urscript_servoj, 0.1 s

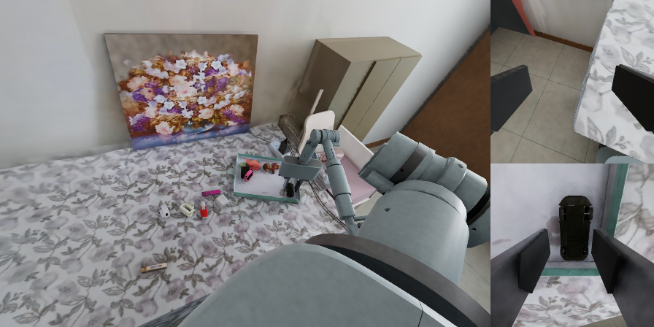R joints 103 -61 -49 -82 21 102 9, 289 -721 49, -1 0 -100, -76 -65 0, 46. L joints -85 -89 105 -118 14 60 -15, 526 399 109, 69 0 -73, 0 -100 0, 88. Base. Head -48 52. Camera 106 -43 862, 37 -56 -74, -72 -67 15
servoj([1.7971, -1.0674, -0.8558, -1.4245, 0.3594, 1.7838, 0.1541]) # right
rq_move(122) # right
servoj([-1.4791, -1.5514, 1.8272, -2.0657, 0.2472, 1.0439, -0.2685]) # left
rq_move(0) # left
set_base([0.000, 0.000, 0.0000])
set_head([-0.8367, 0.9058])

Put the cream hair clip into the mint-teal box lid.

servoj([1.8289, -1.0746, -0.8785, -1.4969, 0.3396, 1.8613, 0.2290]) # right
rq_move(89) # right
rq_move(3) # left
set_base([0.000, 0.000, -0.0014])
